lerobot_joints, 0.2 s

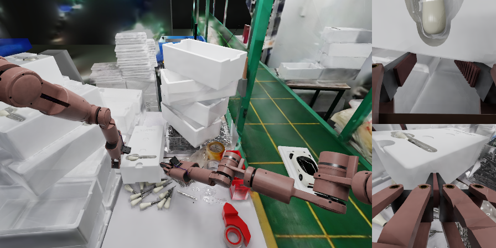R joints -42 96 36 -48 20 18 21, 573 101 125, 59 65 -48, 75 -67 1, 0. L joints -31 93 99 -76 -12 -29 -95, 601 295 128, 29 14 -95, -96 2 -29, 61. Torso joints 162. Base. Camera 58 -2 752, 79 0 -61, 0 -100 0
{"right_j1.pos": -41.6, "right_j2.pos": 96.2, "right_j3.pos": 36.4, "right_j4.pos": -47.7, "right_j5.pos": 20.1, "right_j6.pos": 18.3, "right_j7.pos": 21.1, "right_grip.pos": 0, "left_j1.pos": -30.7, "left_j2.pos": 93.0, "left_j3.pos": 98.5, "left_j4.pos": -76.3, "left_j5.pos": -11.9, "left_j6.pos": -28.5, "left_j7.pos": -94.6, "left_grip.pos": 75, "t1.pos": 161.8, "forward.pos": 0.0, "left.pos": 0.0, "turn_left.pos": 0.0}

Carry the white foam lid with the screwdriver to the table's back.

{"right_j1.pos": -40.8, "right_j2.pos": 97.2, "right_j3.pos": 36.5, "right_j4.pos": -44.0, "right_j5.pos": 20.5, "right_j6.pos": 15.7, "right_j7.pos": 20.8, "right_grip.pos": 0, "left_j1.pos": -29.1, "left_j2.pos": 92.9, "left_j3.pos": 99.2, "left_j4.pos": -72.4, "left_j5.pos": -12.2, "left_j6.pos": -31.3, "left_j7.pos": -94.5, "left_grip.pos": 74, "t1.pos": 161.8, "forward.pos": -0.2, "left.pos": -0.1, "turn_left.pos": 0.0}
